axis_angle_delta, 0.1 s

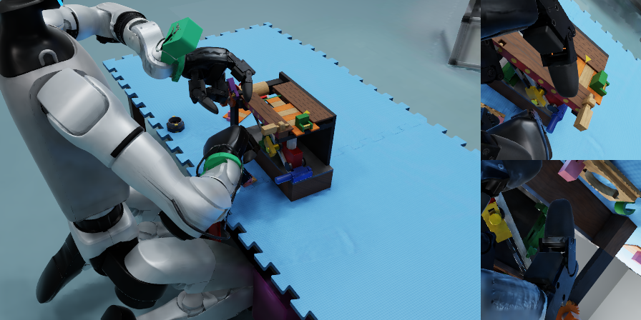R 292 -60 48, 66 1 -75, 18 97 17, 25, tips 6 70 125, 3 103 118, -42 46 51. L 270 -60 219, -5 -87 -48, -98 14 -15, 52, tips -8 -57 130, -9 -117 125, -46 -48 60. Camera -94 -681 655, 41 67 -62, 85 -53 0

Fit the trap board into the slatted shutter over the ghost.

right position: -0.1 0.6 -0.8; rotation: -0.77 -0.02 0.64 3.1; gripper: 3.2; thumb: 0.0 0.1 0.0; index: 0.0 -0.1 0.0; middle: 0.0 0.0 0.0
left gripper: 5.7; thumb: 0.0 0.0 0.0
